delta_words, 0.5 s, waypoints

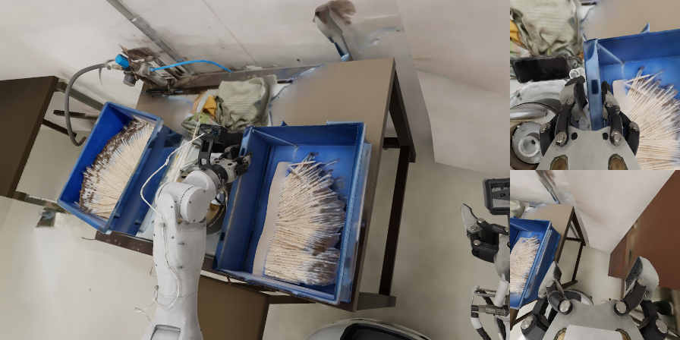R 100 564 120, 8 55 83, 100 -1 -8, 120. L -430 767 366, 23 71 67, 95 -1 -32, 24. Camera 881, -43 83 35, 89 46 0

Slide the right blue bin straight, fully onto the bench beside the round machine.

L away 2 ccw 2 close 24
